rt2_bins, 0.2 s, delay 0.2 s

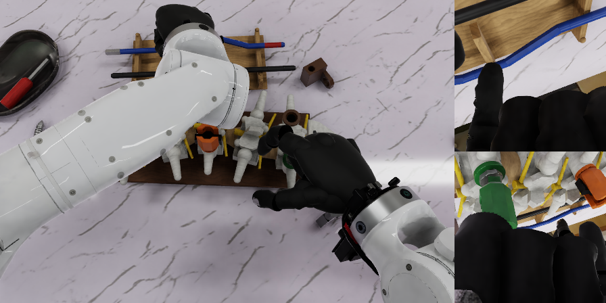R 325 -47 154, 2 84 -54, -98 11 14, 50, tips -30 -107 212, -18 -171 208, -24 -125 103, -9 -127 94, 10 -120 89. L 556 63 80, 7 -15 -99, 93 37 1, 22, tips -3 144 195, 1 166 187, -15 136 94, 0 135 82, 16 127 79. Camera 151 -2 700, 35 2 -93, 0 -100 -2

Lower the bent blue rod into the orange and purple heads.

0 128 128 128 128 128 128 112 128 128 128 128 128 128 128 128 128 128 128 128 128 128 128 135 131 126 128 128 128 194 128 128 128 128 128 128 128 128 128 128 128 128 128 128 128
